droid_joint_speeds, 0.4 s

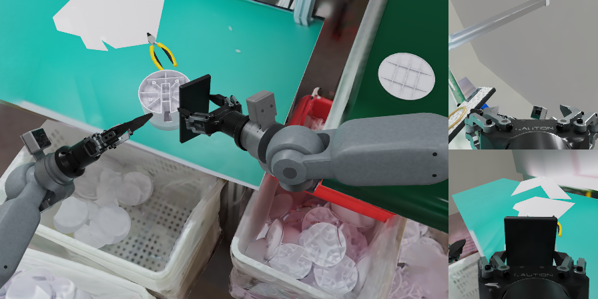R joints -144 -45 91 111 109 11 31, 601 -23 154, 78 45 -43, 40 -89 -21, 76. L joints 11 -49 36 -60 -103 28 80, 536 83 232, 8 -89 45, -60 32 74, 100. Camera 109 27 865, 46 -11 -88, -23 -97 0

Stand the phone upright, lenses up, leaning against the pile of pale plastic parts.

[-0.03, -0.28, -0.02, -0.04, -0.04, 0.05, 0.45, 0.46, -0.04, 0.01, 0.07, 0.01, -0.04, -0.02, 0.01, 0.00]
